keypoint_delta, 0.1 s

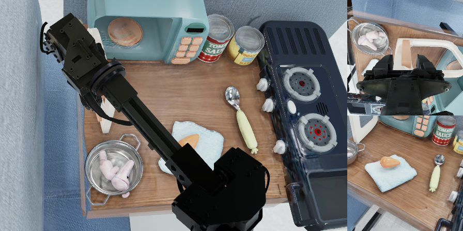R 5 588 326, 22 97 7, -33 1 94, 40. Camera 740, 21 87 44, 97 -23 0

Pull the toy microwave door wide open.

R511471504482505491479503500
